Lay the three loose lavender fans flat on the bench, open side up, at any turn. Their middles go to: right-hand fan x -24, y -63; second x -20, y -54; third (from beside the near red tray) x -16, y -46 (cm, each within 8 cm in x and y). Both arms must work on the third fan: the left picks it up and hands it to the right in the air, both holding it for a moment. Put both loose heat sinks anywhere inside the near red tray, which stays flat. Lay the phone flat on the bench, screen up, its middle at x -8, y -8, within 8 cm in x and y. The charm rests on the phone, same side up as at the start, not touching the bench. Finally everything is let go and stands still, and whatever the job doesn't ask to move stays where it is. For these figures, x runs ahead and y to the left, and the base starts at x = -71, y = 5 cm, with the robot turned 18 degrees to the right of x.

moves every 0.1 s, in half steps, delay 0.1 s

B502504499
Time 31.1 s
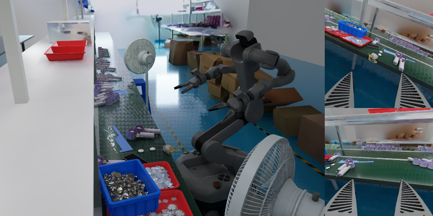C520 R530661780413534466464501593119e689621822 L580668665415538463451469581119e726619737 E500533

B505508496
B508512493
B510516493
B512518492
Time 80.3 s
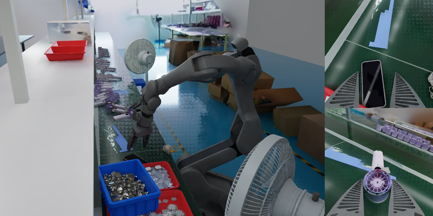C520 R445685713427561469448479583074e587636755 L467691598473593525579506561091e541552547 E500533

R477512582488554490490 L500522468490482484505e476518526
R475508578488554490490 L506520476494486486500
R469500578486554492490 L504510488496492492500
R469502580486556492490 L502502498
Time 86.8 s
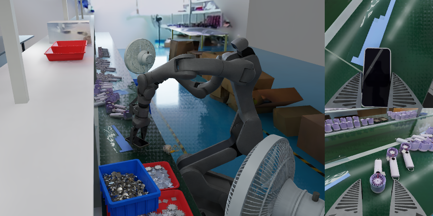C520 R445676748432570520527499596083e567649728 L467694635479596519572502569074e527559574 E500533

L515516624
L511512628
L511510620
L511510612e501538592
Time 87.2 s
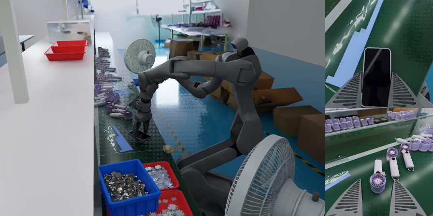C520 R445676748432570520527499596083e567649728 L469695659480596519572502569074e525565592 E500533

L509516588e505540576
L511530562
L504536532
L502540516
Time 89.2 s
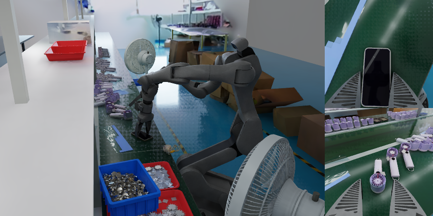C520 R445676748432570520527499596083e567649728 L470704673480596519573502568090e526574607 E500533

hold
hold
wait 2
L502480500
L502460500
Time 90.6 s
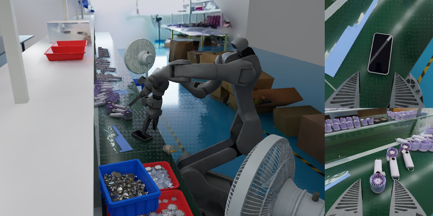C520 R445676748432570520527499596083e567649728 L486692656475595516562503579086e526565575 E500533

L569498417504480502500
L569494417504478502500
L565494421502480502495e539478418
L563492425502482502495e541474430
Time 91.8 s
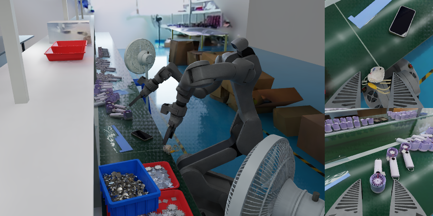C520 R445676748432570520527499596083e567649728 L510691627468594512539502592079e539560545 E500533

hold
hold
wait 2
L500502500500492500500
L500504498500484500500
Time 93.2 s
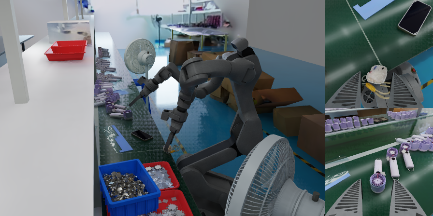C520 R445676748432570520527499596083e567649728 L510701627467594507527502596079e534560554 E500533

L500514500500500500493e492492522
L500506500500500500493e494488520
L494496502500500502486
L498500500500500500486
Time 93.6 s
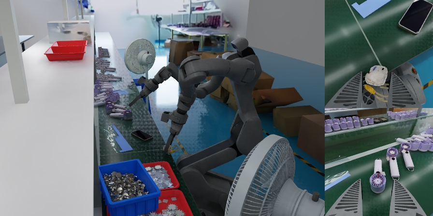C520 R445676748432570520527499596083e567649728 L510703627467594507527502596065e532559557 E500533

L500502500500500500486
L500500498498500500486
L500500498498500500486
L498500500500498500486
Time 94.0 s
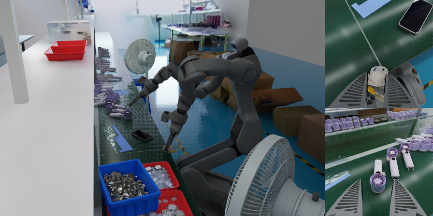C520 R445676748432570520527499596083e567649728 L510703627467594507527502596044e532559557 E500533

L498500500500498500486
L500500500500500500493
L500500498500500500493
L500486500500500500493
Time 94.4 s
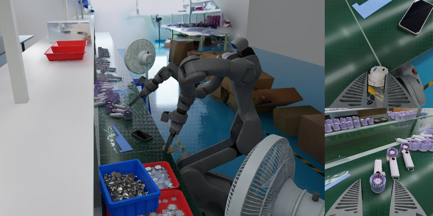C520 R445676748432570520527499596083e567649728 L510703627467594507527502596043e533558557 E500533

L500472500
L502458500e514448510
L500454500e518436516
L494456504
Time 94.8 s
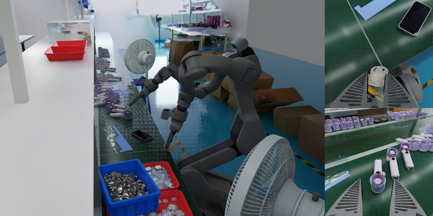C520 R445676748432570520527499596083e567649728 L511697626467594507526502596043e535553558 E500533

L496468502
L502484502e508474510
L502494502e504480514
hold
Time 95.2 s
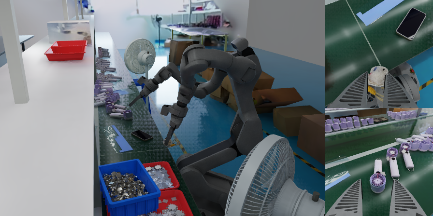C520 R445676748432570520527499596083e567649728 L510693626467594507527502596043e536547559 E500533

hold
hold
hold
hold
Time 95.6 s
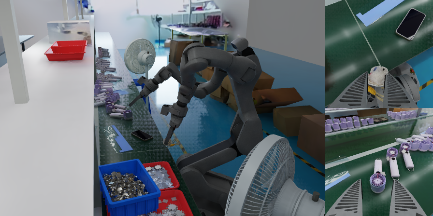C520 R445676748432570520527499596083e567649728 L510693627466594507527502596043e536546561 E500533

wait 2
L484498520500504500490
L468498538500508500490
L445500563500516500490
L433504581498520498490e475500576
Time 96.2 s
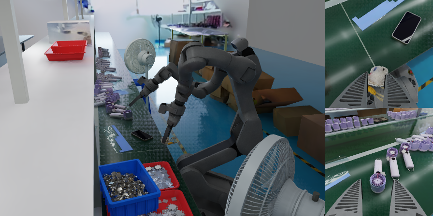C520 R445676748432570520527499596083e567649728 L504692634467594510532502595043e534546567 E500533

L423504593498522498490e473510586
L421504597498524500490
L421506599498524500490
L421506601498526500490
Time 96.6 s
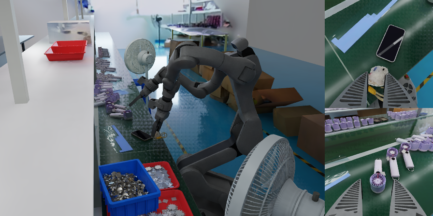C520 R445676748432570520527499596083e567649728 L487691654469594514546502589043e530549582 E500533

L425504593498524500490e481550580
L431504585498522500490e487556576
L449518565498516498490
L461522554498514498490
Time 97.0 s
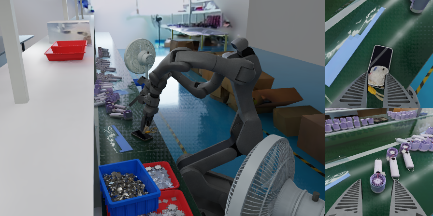C520 R445676748432570520527499596083e567649728 L473692671471594519559502581043e527557597 E500533

L480532532500508498490
L494540512
L500538500
L498528500
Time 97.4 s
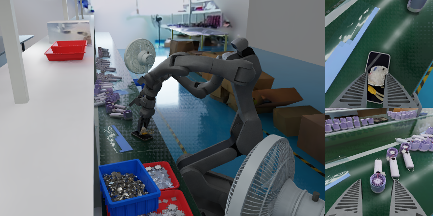C520 R445676748432570520527499596083e567649728 L470698675473594520562501579043e527563605 E500533

L498516500
L498508498
L496502498
L496502498
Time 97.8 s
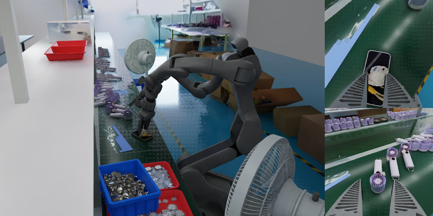C520 R445676748432570520527499596083e567649728 L470700675473594520562501579043e527565605 E500533

L496502498
L496502498
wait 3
L500500500500500500530
L500500500500500500530
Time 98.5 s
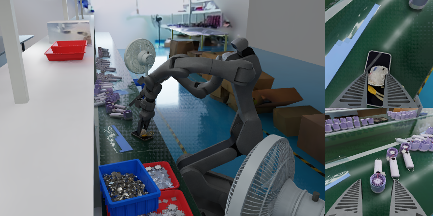C520 R445676748432570520527499596083e567649728 L470700675473594520562502579052e527565605 E500533

L500500500500500500520
hold
hold
hold
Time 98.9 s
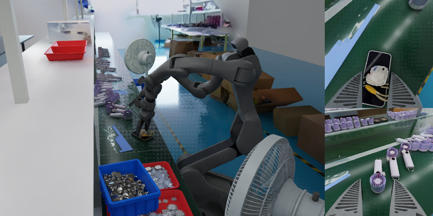C520 R445676748432570520527499596083e567649728 L470700675473594520562502579071e527564605 E500533

hold
L500480500
L500460500
L504436498
L506426492
L518432476
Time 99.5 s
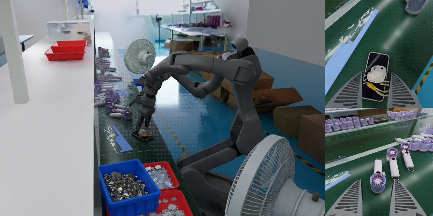C520 R445676748432570520527499596083e567649728 L471690675473594520562501579071e528558602 E500533

L532444462
L538454458e503464426
L536460458e505472426
L530474462
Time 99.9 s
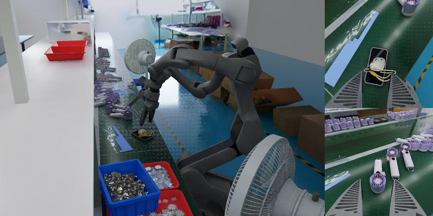C520 R445676748432570520527499596083e567649728 L479681667473594519562502578071e529551592 E500533

L522478474
L510486488
L502494496
hold
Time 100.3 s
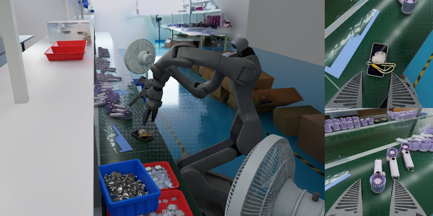C520 R445676748432570520527499596083e567649728 L481679664473594520562502578071e530548586 E500533

hold
hold
hold
hold
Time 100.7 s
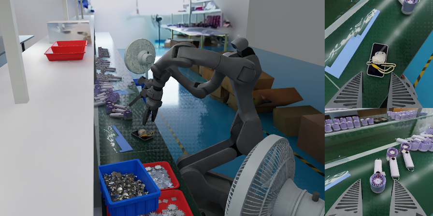C520 R445676748432570520527499596083e567649728 L481679664473594520562502579071e530548586 E500533

hold
hold
hold
hold
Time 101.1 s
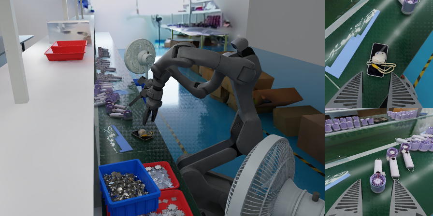C520 R445676748432570520527499596083e567649728 L481679664473594520562502579071e530548586 E500533

hold
hold
hold
hold
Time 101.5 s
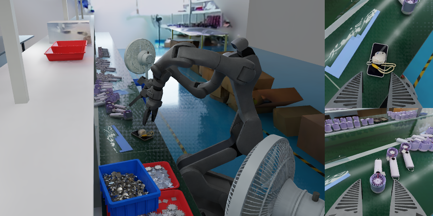C520 R445676748432570520527499596083e567649728 L481679664473594520562502579071e530548586 E500533

done
